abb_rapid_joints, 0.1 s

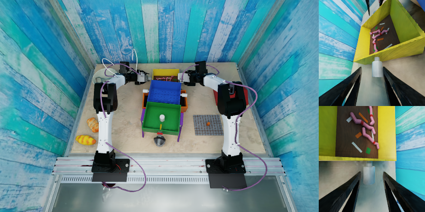R joints 11 134 98 -10 -22 -79, 572 -126 51, 56 49 -67, 78 -3 63, 44. L joints -4 145 110 -10 52 85, 584 131 51, 37 -82 -44, -77 -1 -64, 46. Camera -108 22 852, 49 3 -87, 1 -100 -2
T_ROB_R: MoveAbsJ [11.3,133.7,97.5,-9.6,-21.9,-78.8], vmax, fine, tool0;
T_ROB_R: g_MoveTo 43.6;
T_ROB_L: MoveAbsJ [-4.3,144.9,109.8,-10.3,52.4,84.7], vmax, fine, tool0;
T_ROB_L: g_MoveTo 45.5;

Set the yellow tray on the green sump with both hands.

T_ROB_R: MoveAbsJ [11.6,134.9,97.6,-9.3,-21.5,-78.9], vmax, fine, tool0;
T_ROB_R: g_MoveTo 44.4;
T_ROB_L: MoveAbsJ [-4.7,145.6,110.4,-12.2,52.5,85.9], vmax, fine, tool0;
T_ROB_L: g_MoveTo 44.0;
